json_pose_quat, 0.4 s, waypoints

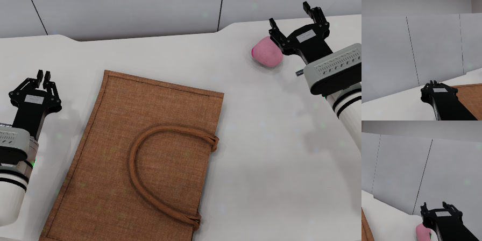R 568 -174 177, 97 20 -14, 23 -93 28, 62. L 528 292 123, 97 -19 -14, -21 -96 -17, 8. Camera 99 86 785, 42 -5 -90, -12 -99 0
{"right": {"position": [0.568, -0.174, 0.177], "rotation": [0.027, 0.732, 0.184, 0.656], "gripper": 0.062}, "left": {"position": [0.528, 0.292, 0.123], "rotation": [0.007, 0.744, -0.135, 0.655], "gripper": 0.008}}

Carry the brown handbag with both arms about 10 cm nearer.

{"right": {"position": [0.521, -0.148, 0.167], "rotation": [0.004, 0.757, 0.228, 0.612]}, "left": {"position": [0.511, 0.290, 0.127], "rotation": [-0.004, 0.738, -0.227, 0.635], "gripper": 0.002}}
